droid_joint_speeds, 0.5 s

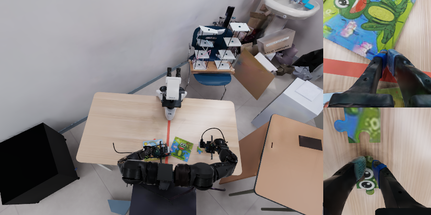R joints 36 52 -75 50 -6 42 10, 246 -292 20, 6 19 -98, 100 -5 5, 12. L joints -16 -23 62 60 -1 -32 -11, 192 -24 15, 8 -79 -61, -99 -11 1, 0. Camera -101 25 1319, 46 3 -89, 7 -100 1

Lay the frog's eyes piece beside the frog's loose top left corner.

[0.00, -0.01, 0.00, -0.01, -0.01, 0.00, 0.01, 0.94, 0.00, 0.00, 0.00, 0.00, 0.00, 0.00, 0.00, 1.00]
